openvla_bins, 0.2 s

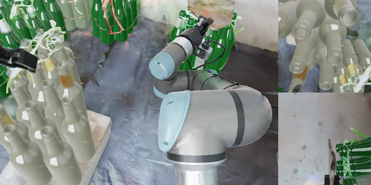R 259 -260 954, 63 -60 50, -6 61 79, 7. L -284 -60 595, 7 18 98, -99 -11 9, 87. Camera 850, 2 -64 -77

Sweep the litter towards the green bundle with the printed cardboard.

128 129 130 128 128 128 0 128 128 128 128 128 128 253
